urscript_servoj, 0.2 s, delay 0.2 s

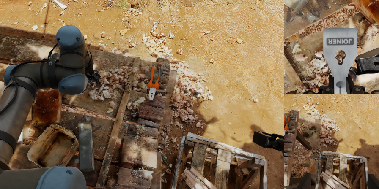R joints -72 -54 -110 -79 84 15, 368 -323 425, 48 2 -88, 1 -100 -2, 88. L joints -74 -99 -105 -58 90 222, 575 295 170, 12 6 -99, 44 89 11, 21. Camera 112 -22 1073, 43 9 -90, 20 -98 0
servoj([-1.2635, -0.9393, -1.9200, -1.3841, 1.4676, 0.2699]) # right
rq_move(0) # right
servoj([-1.2996, -1.7313, -1.8325, -1.0106, 1.5705, 3.8819]) # left
rq_move(195) # left

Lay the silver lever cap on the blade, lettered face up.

servoj([-1.2908, -1.7264, -1.8041, -1.0265, 1.5762, 3.8473]) # left
rq_move(226) # left
